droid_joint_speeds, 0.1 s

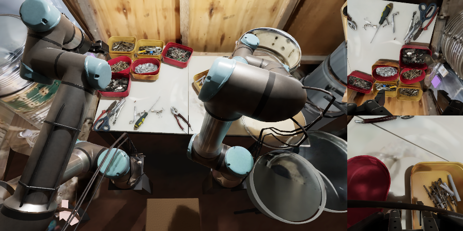R joints 66 -84 121 -118 -77 40, 462 -249 94, -3 25 -97, 91 41 8, 28. L joints 73 -125 111 -103 -82 -16, 378 315 429, 47 1 -88, -3 100 0, 88. Camera -181 -5 982, 46 2 -89, -1 -100 -2

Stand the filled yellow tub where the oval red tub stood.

[-0.02, 0.00, 0.00, 0.02, 0.01, -0.03, 0.68, 0.00, 0.00, 0.00, 0.00, 0.00, 0.00, 0.00]
